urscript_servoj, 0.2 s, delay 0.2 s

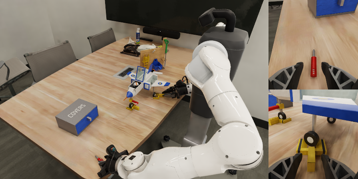R joints -70 -22 -12 -112 29 -36 -47, 259 -150 21, 84 45 -30, 47 -88 0, 34. L joints 152 -41 -125 -95 -47 -1 -28, 287 488 48, 80 -19 -58, -23 -97 0, 31. Camera -65 823 744, 42 -71 -56, -86 -51 0
servoj([-1.2271, -0.3754, -0.2091, -1.9546, 0.5027, -0.6206, -0.8232]) # right
rq_move(148) # right
servoj([2.6537, -0.7075, -2.1739, -1.6553, -0.8274, -0.0141, -0.4854]) # left
rq_move(161) # left

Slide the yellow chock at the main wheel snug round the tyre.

servoj([-1.2113, -0.4015, -0.2005, -1.9297, 0.5280, -0.6184, -0.8045]) # right
rq_move(147) # right
rq_move(159) # left
